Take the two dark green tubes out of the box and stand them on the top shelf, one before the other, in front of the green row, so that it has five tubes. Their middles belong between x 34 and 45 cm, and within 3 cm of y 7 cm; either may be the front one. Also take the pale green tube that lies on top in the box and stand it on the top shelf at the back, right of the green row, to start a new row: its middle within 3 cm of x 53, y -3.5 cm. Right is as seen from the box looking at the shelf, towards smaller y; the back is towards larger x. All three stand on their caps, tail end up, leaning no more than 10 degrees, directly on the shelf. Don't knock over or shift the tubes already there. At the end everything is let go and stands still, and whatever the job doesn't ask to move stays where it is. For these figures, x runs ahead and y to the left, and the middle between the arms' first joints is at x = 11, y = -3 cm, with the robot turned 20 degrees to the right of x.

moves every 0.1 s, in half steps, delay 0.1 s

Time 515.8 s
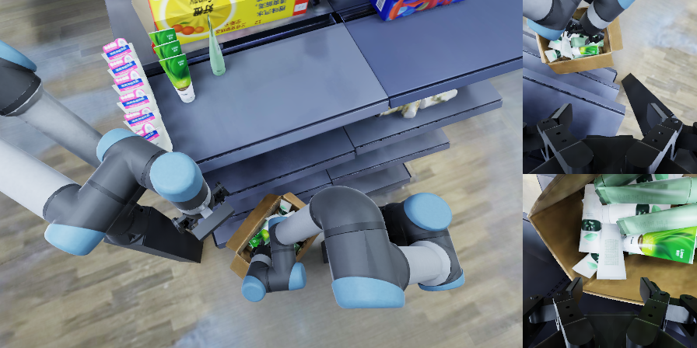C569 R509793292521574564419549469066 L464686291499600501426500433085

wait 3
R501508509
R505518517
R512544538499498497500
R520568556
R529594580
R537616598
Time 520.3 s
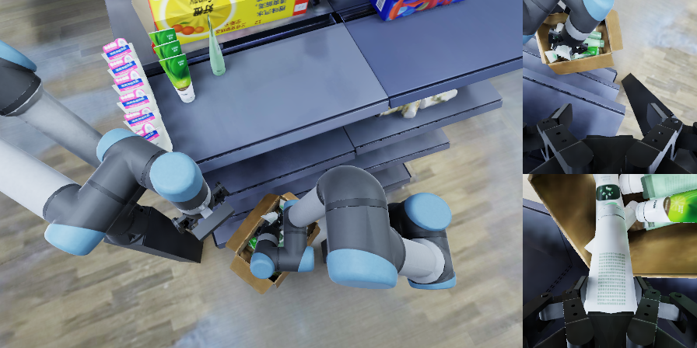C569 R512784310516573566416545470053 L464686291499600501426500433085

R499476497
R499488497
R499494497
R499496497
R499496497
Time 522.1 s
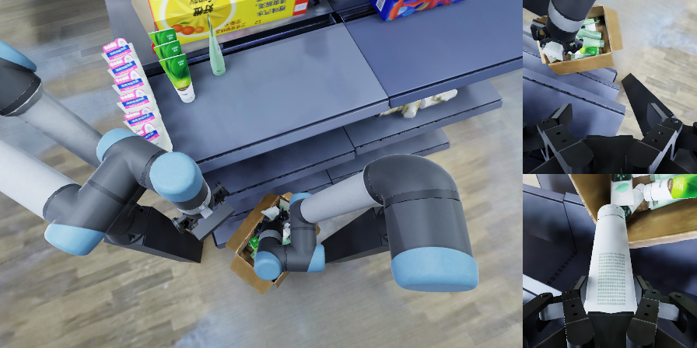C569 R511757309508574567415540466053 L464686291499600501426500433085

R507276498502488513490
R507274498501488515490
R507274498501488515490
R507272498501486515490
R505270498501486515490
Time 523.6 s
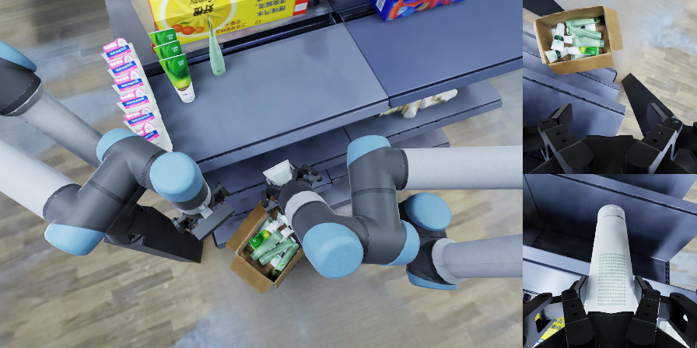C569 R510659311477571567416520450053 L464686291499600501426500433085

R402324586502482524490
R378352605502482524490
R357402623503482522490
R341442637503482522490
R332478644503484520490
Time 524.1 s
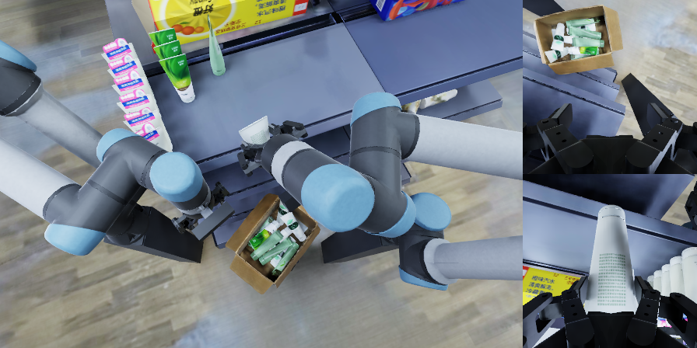C569 R495634323463567564419511442053 L464686291499600501426500433085

R328502649502484518490
R328518649502486518490
R331526648503486516490
R349534633501488515490
R367538618502490513490
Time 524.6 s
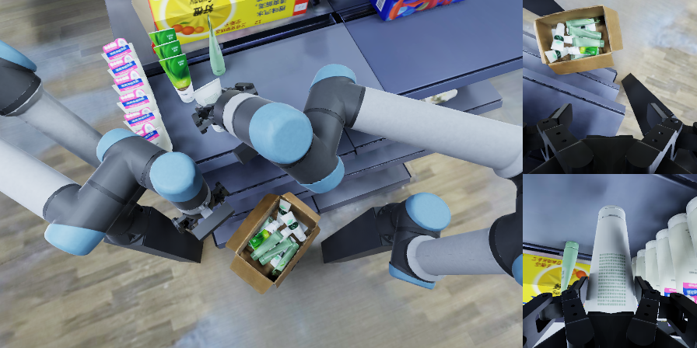C569 R468634346451562561424504435053 L464686291499600501426500433085

R392552600501492509490
R412562586500496506490
R437562565
R455560548
R472550530
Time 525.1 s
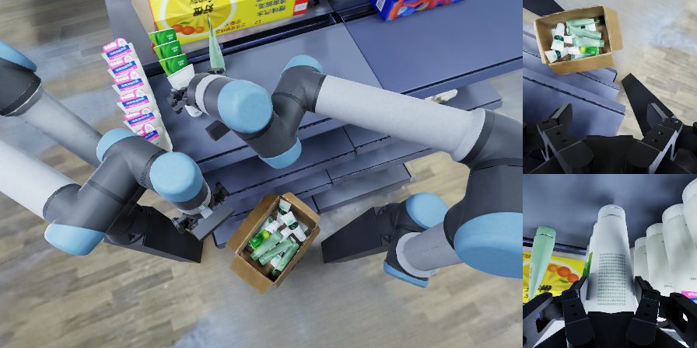C569 R455641358447560560425501433053 L464686291499600501426500433085

R483542519
R490532511
R493524508
R495516507
R496512505
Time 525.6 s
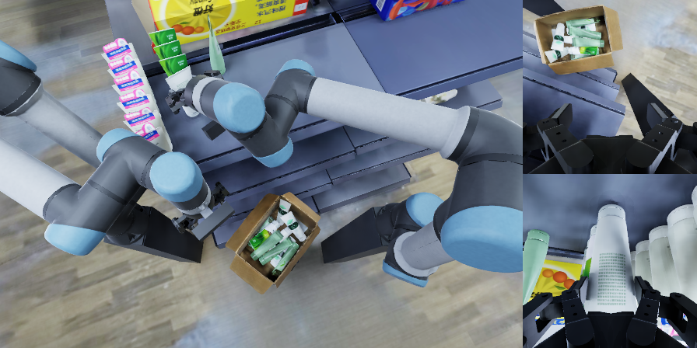C569 R452646361446559560425500433053 L464686291499600501426500433085

R497508503
R499506502
hold
hold
hold
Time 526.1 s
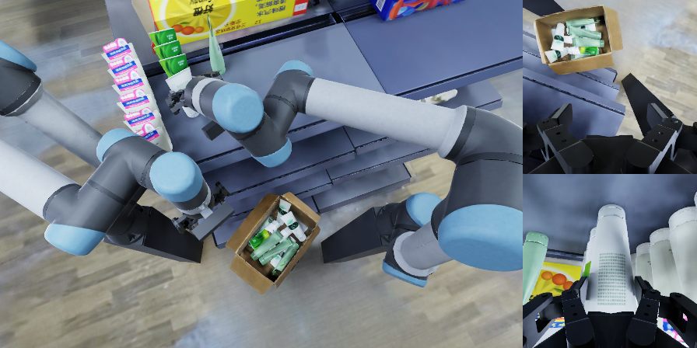C569 R452648362447560560426500433053 L464686291499600501426500433085

hold
hold
R500498500502500501519
R501496498502500501519
R500496500502500501519
R501498498500500500519
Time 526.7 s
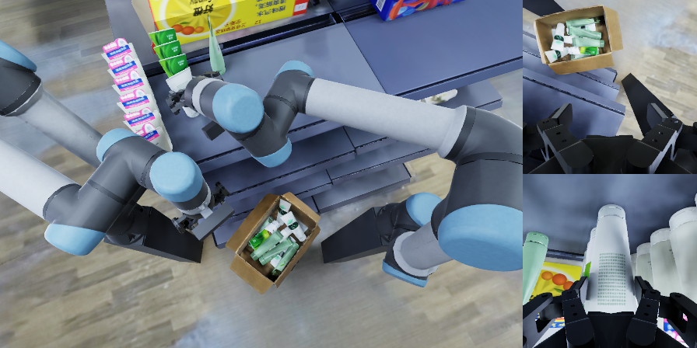C569 R452648362447559560425501433053 L464686291499600501426500433085

R501498498500500500519
R501498498500500500506
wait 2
R507492492
R512486485
R529466466
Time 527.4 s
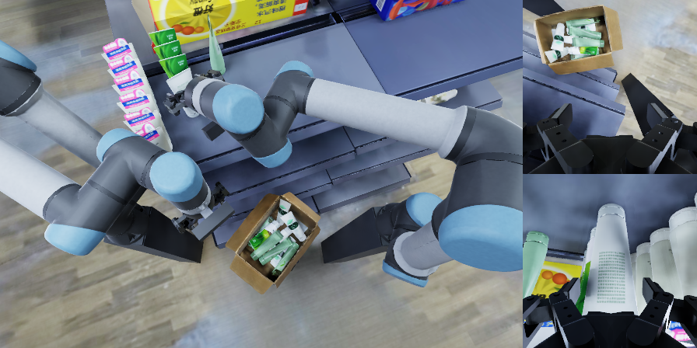C569 R452647361447559560426501433071 L464686291499600501426500433085

R545450450
R565438430501498498500
R579432415499496496500
R599442399502490488500
R616452388503484480500
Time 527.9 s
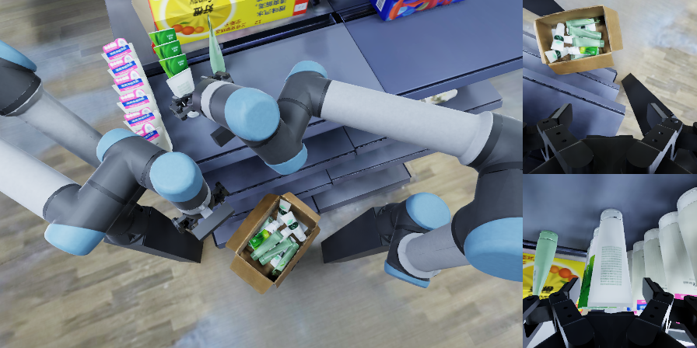C569 R461639352447560560426502432071 L464686291499600501426500433085

R636472374504476470500
R650490364505470462500
R661504358507464456500
R667514353509460452500
R664536355508458448500
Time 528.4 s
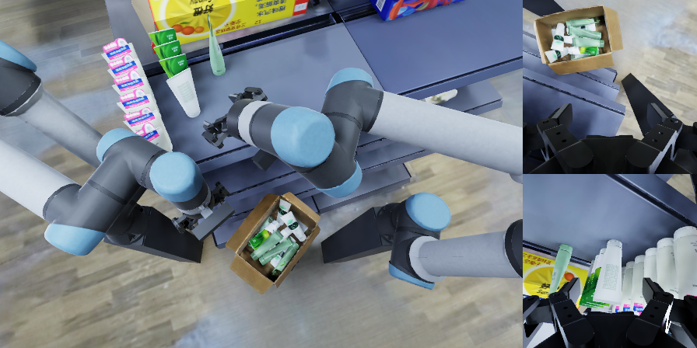C569 R482635332450567554438516423071 L464686291499600501426500433085

R662558356509456446500
R645596367509456444500
R631626377509456444500
R606658393509456446500
R588682408510458448500
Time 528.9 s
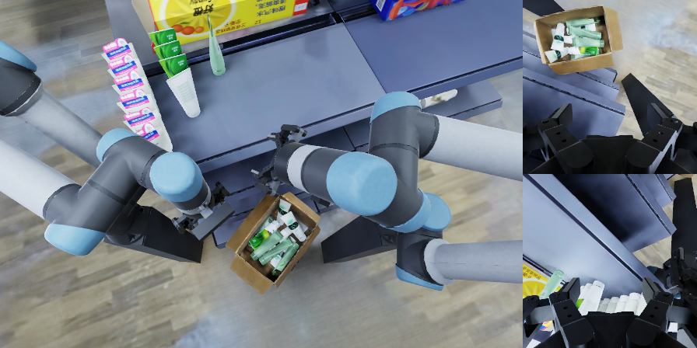C569 R504648311459578547464534413071 L464686291499600501426500433085

R565700425509460452494
R550710437508464454494
R533718450507466458492
R523722459506468460490
R511726468507470462493
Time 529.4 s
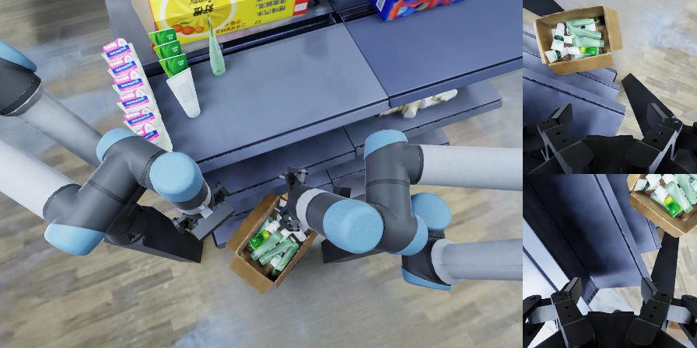C569 R512678301470585543491543410065 L464686291499600501426500433085

R506728472506472464500
R500730477506472466495
R498730480506472466500
R496730482506472466500
R496730482506474466500
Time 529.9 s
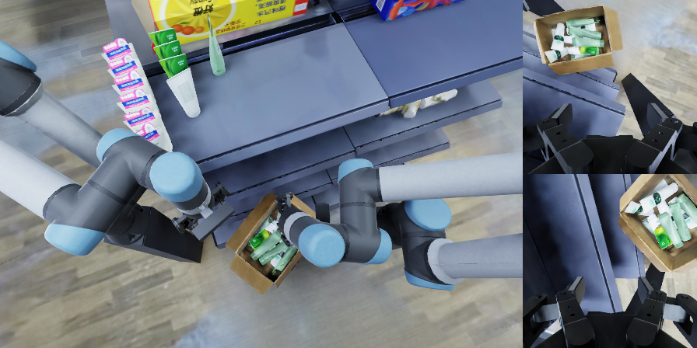C569 R512708297478588542510545411061 L464686291499600501426500433085

R496730482506474466495
R498730482506474466500
R498730482506474466494
R497730484506474466490
R497732484506474466494
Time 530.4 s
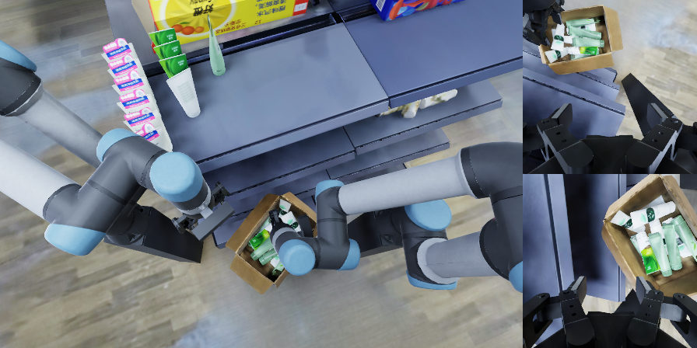C569 R511746294489590543532544416055 L464686291499600501426500433085

R497732484506474466500
R497730484505474468495
R495726483505474468500
R495706485504476472500
R495686485503478473500
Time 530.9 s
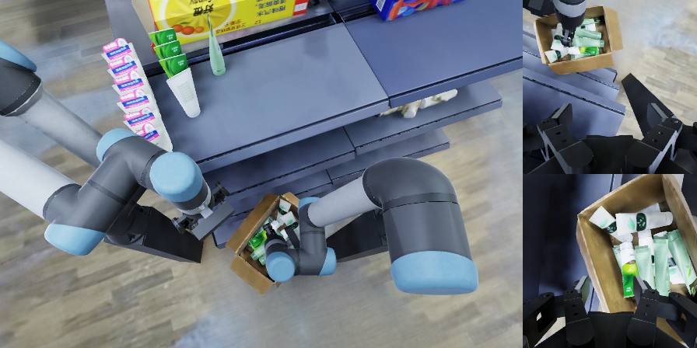C569 R510780292499589545550539423050 L464686291499600501426500433085

R496646488503484480500
R496612492501488485500
R498574495501492490500
R497544497502496494500
R498524499
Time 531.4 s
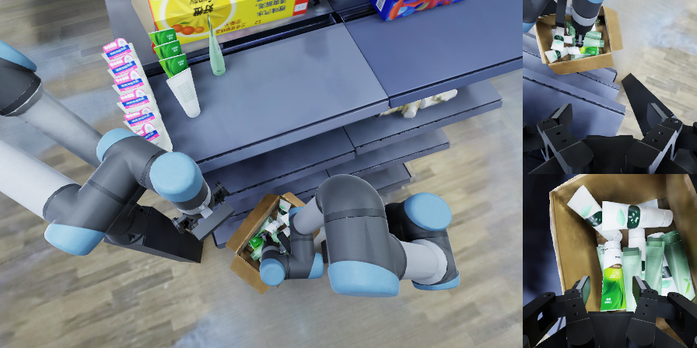C569 R510798290503589546559535427049 L464686291499600501426500433085

R498514499
R498508499
R498506499
R498504499
hold
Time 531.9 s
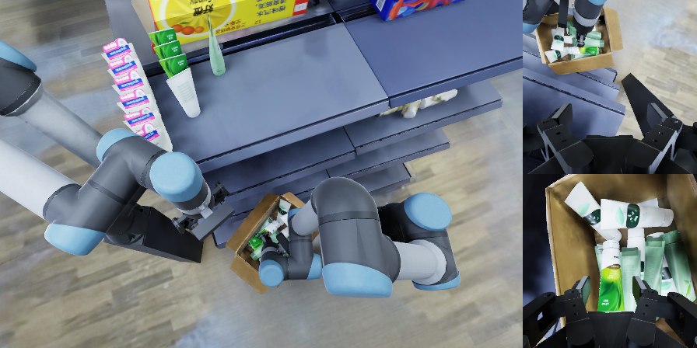C569 R510799290504589546560535428049 L464686291499600501426500433085

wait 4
R500510506
R500520511
R503550529498500499500
R504578544
R504610561497500497500
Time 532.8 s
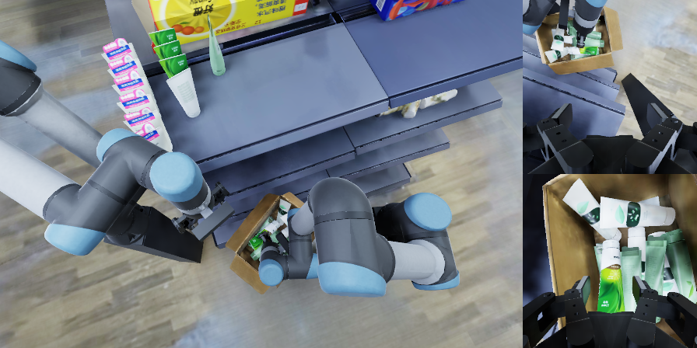C569 R510802292504589546560535428049 L464686291499600501426500433085

R506634574
R506632572
R508624567
R507600551
R507580541
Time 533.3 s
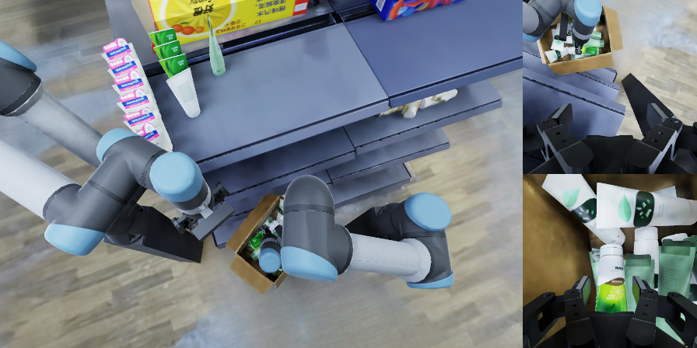C569 R510821302505589545560534427049 L464686291499600501426500433085

R506560532
R504548525
R502532518
R502522511
R502512507
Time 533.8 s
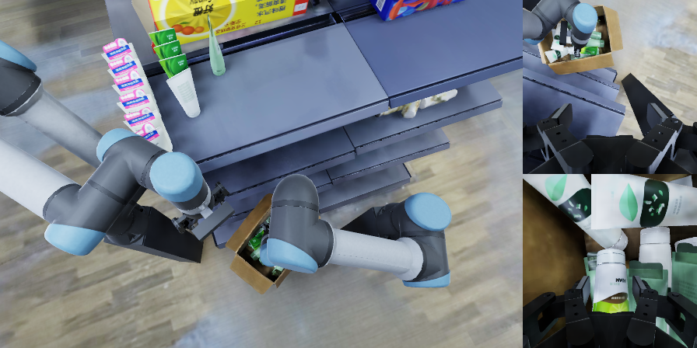C569 R511829306505589545560534427049 L464686291499600501426500433085

R501506503
R501504503
hold
hold
hold
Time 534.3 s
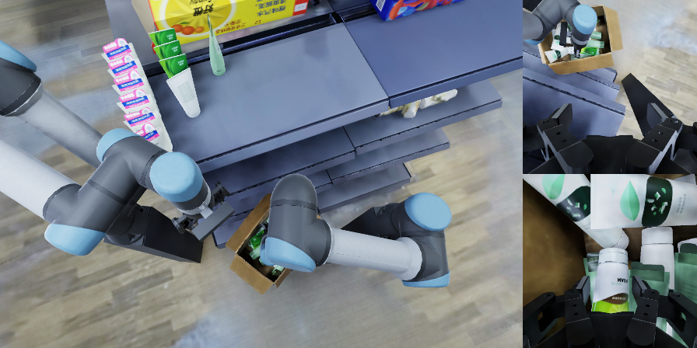C569 R511830307505589545560533427049 L464686291499600501426500433085

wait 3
R501500498501500498460
R501498498501500498460
R501498498500500500460
hold
R499486497500498500460
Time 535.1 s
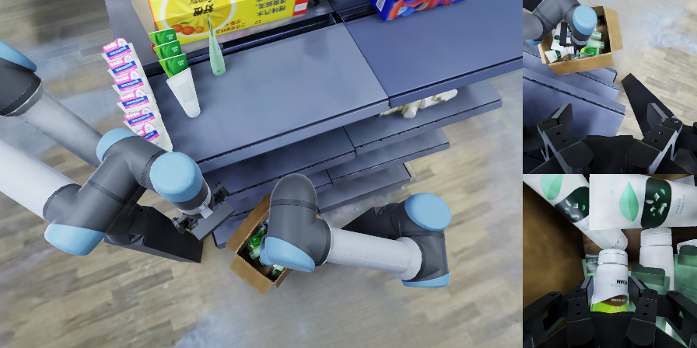C569 R511830307506589545560533427040 L464686291499600501426500433085

R497474497500498500461
R496460494500500500461
R496446494500500500461
R497430490
R498416487
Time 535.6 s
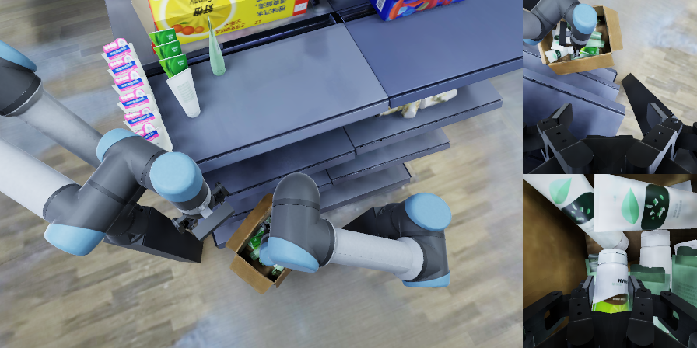C569 R511826306506589545561533427039 L464686291499600501426500433085

R502382482
R506354477
R509338474
R510332472
R511358476
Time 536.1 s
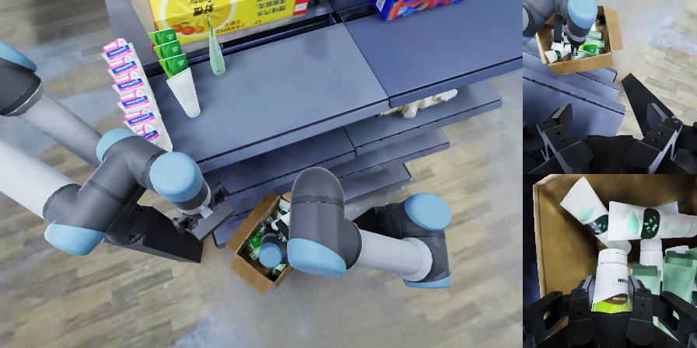C569 R511807303506589545561533427039 L464686291499600501426500433085

R509386480
R507424486
R503454491
R502474494
R501486496
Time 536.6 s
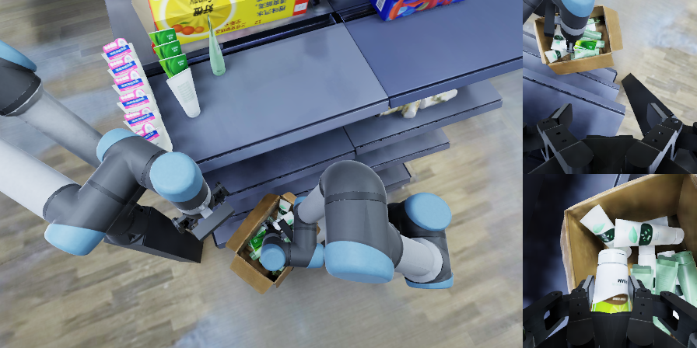C569 R513793301506589545561533427039 L464686291499600501426500433085

R501492498
R501494498
R500496500
hold
hold
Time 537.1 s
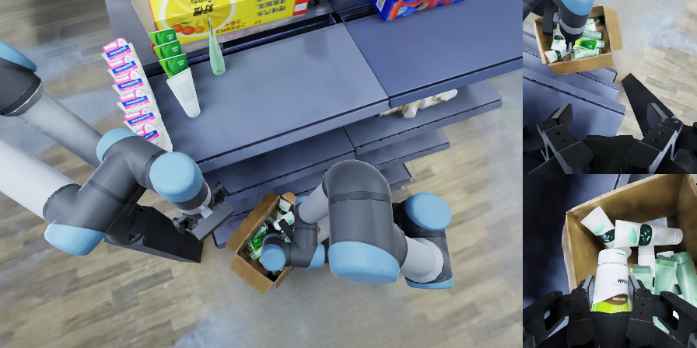C569 R513792300506589545560533427039 L464686291499600501426500433085

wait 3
R498488499501500503490
R499478502501502504490
R499444502499506510490
R501414504497510514490
R502370507496514522490
R502336507494518528490
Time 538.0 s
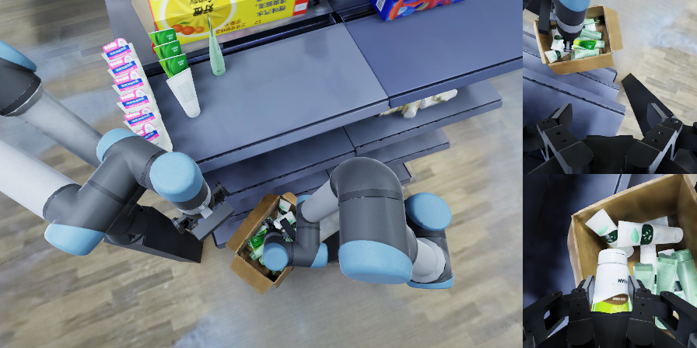C569 R512786301503589545558535426039 L464686291499600501426500433085

R503310510495522532490
R503294510494524536490
R505284510494526536490
R507280511493526538490
R507278511493526538490
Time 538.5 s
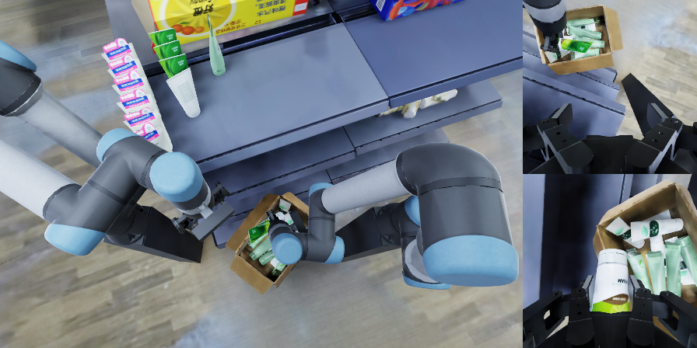C569 R512758302492590542543541420039 L464686291499600501426500433085

R507276511493526538490
R507276511493528538490
R505274510492528540490
R504272512492528540490
R502272511492528540490
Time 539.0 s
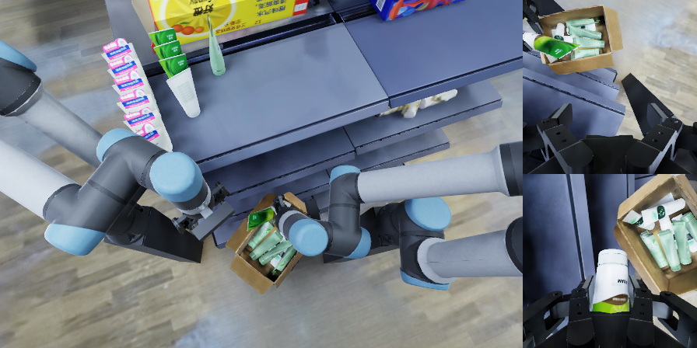C569 R513721304479589541520545413039 L464686291499600501426500433085

R500270513492528542490
R499270515492528542490
R493270519491528543490
R488270523491530543490
R476272532491532548490
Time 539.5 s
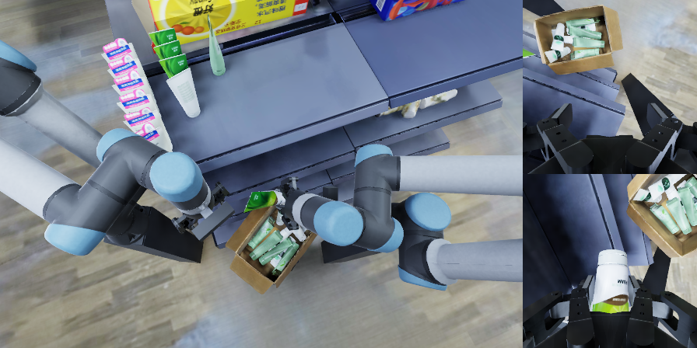C569 R512688306466585541498543410038 L464686291499600501426500433085

R465274539491534550490
R443286554489536554490
R425296567490538558490
R395336588489540562490
R367372606488542564490
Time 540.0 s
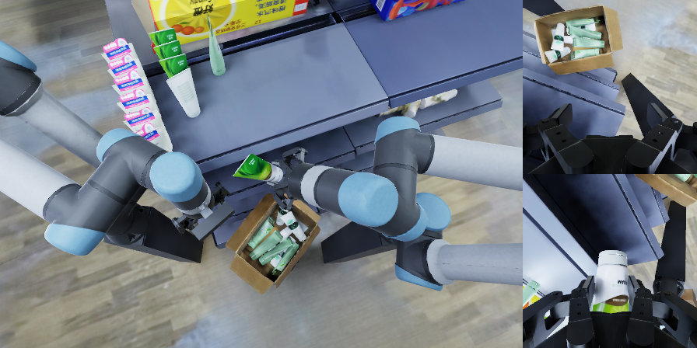C569 R504656313452575545471534411038 L464686291499600501426500433085

R345426619489542562490
R332468627490540558490
R327500629489536554490
R327520628490534552490
R345534615491528543490
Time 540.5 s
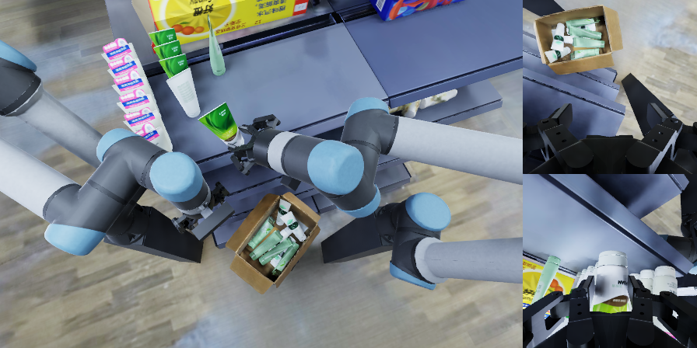C569 R483648329441563551447518417038 L464686291499600501426500433085

R364540602493524538490
R389554586495518526490
R408564574496512518490
R434564555499508510490
R452558540498504506490
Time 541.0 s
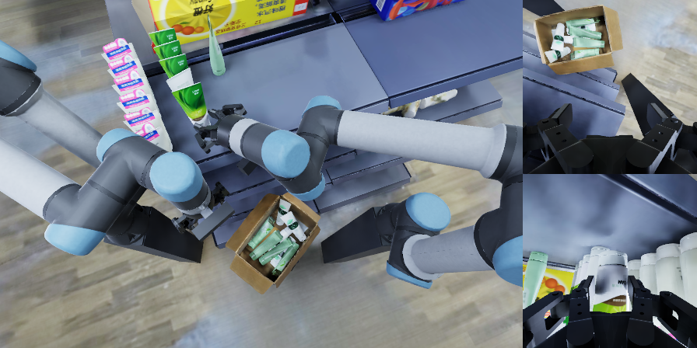C569 R464654343437554556436505424038 L464686291499600501426500433085

R469548527
R481540517
R490528511
R494522506
R497516503
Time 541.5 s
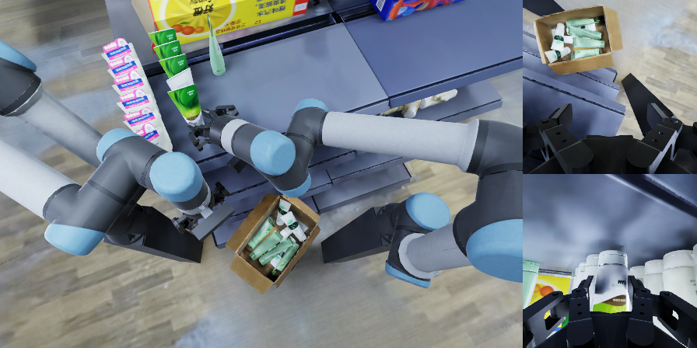C569 R459661347437553557435503424038 L464686291499600501426500433085

R497512503
R499510502
R499508502
R499506502
R499504502
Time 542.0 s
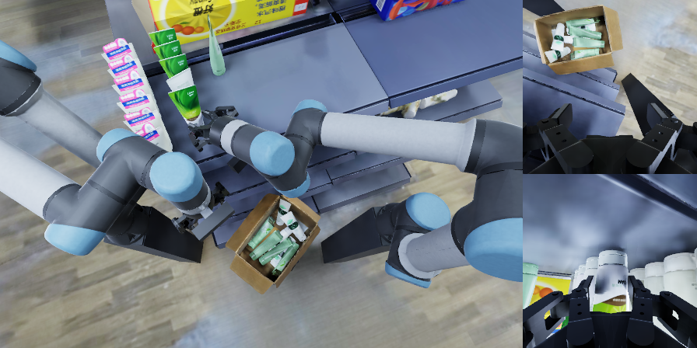C569 R459662347437553557435503424038 L464686291499600501426500433085

hold
hold
hold
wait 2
R500498500500500500521
R500498500502500501521
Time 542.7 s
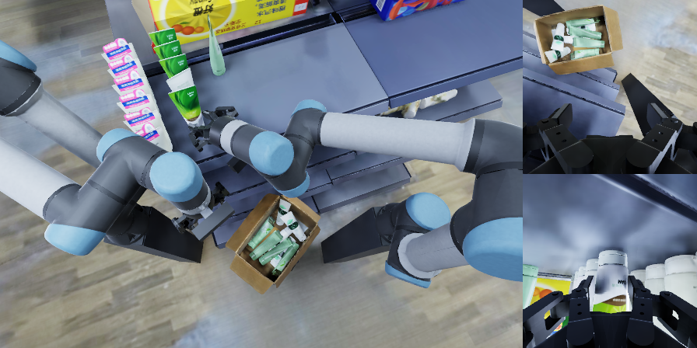C569 R459663347437553556435503424038 L464686291499600501426500433085

R500498500502500501521
R500498500502500501521
R507492492500500500521
R514488486500500500507
R535472466
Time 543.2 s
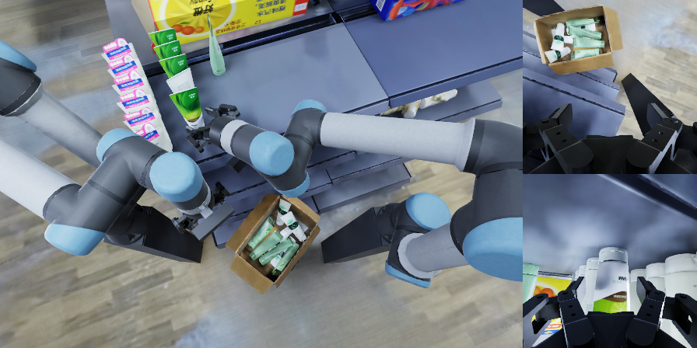C569 R459662347437553557435503424059 L464686291499600501426500433085

R554456449
R571442436
R581434427
R572440434
R562450446
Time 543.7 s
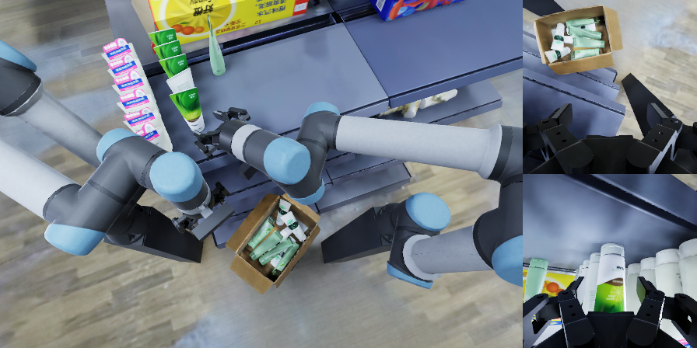C569 R467655340437553557435503424059 L464686291499600501426500433085

R543468462
R527480478
R515490486
R509494493
R506498496
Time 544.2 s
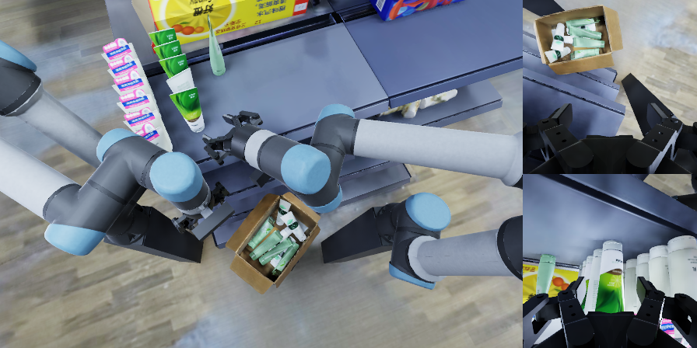C569 R473650335437553557435503424059 L464686291499600501426500433085

R503500497
hold
hold
hold
hold
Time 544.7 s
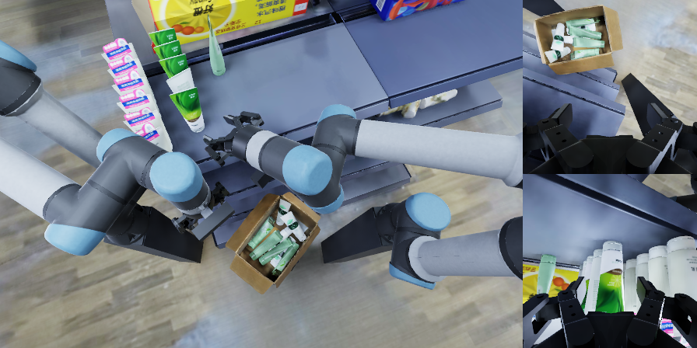C569 R473650334437553557435503424059 L464686291499600501426500433085

hold
hold
hold
hold
hold
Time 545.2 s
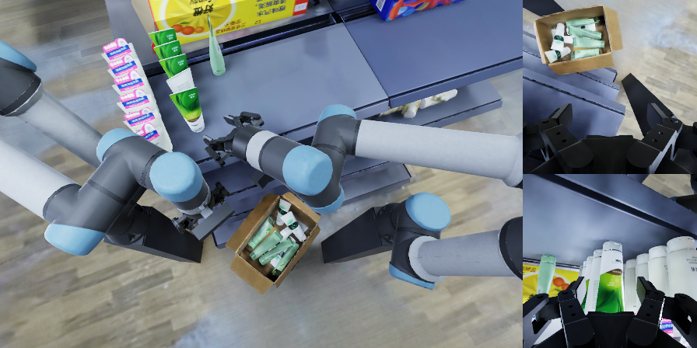C569 R473650334437553557435503424059 L464686291499600501426500433085

hold
hold
hold
hold
hold
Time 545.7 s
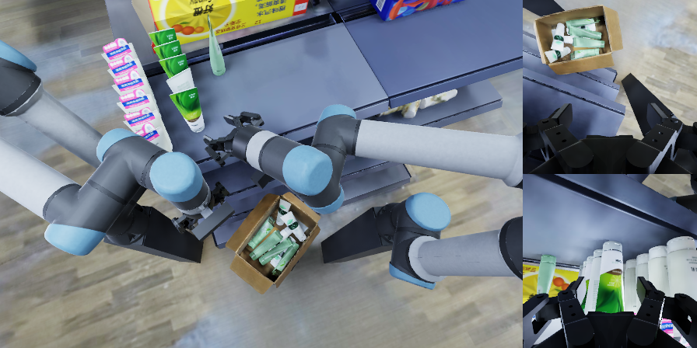C569 R473650334437553557435503424059 L464686291499600501426500433085

done
